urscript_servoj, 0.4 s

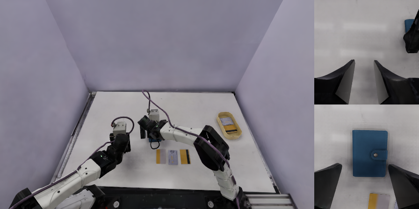R joints 51 123 92 -28 28 39, 359 49 49, 65 6 -76, 8 -100 -1, 91. L joints -36 57 29 -11 -34 -23, 270 210 114, 85 7 -52, 7 -100 -2, 41. Camera -121 20 857, 66 1 -75, 0 -100 -1
servoj([0.8988, 2.1463, 1.5978, -0.4882, 0.4951, 0.6882]) # right
rq_move(1) # right
servoj([-0.6354, 0.9933, 0.5058, -0.1925, -0.5930, -0.4069]) # left
rq_move(142) # left

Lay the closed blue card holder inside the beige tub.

servoj([0.8954, 2.1788, 1.5653, -0.4591, 0.4910, 0.6864]) # right
rq_move(0) # right
rq_move(138) # left
